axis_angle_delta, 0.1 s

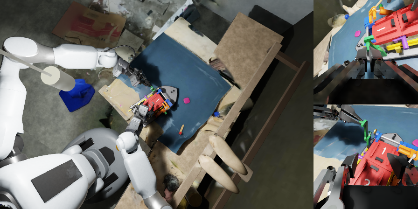R 507 97 127, 67 40 -63, 50 -86 -1, 60. L 579 177 126, 37 -76 -53, -82 0 -57, 7. Camera 463 -40 1087, 8 11 -99, 81 -59 0

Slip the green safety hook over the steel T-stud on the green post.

right position: 0.2 -0.1 0.1; rotation: -0.64 -0.76 -0.12 0.3; gripper: 6.0
left position: 0.1 -0.3 0.0; rotation: -0.62 -0.44 0.65 0.1; gripper: 0.0
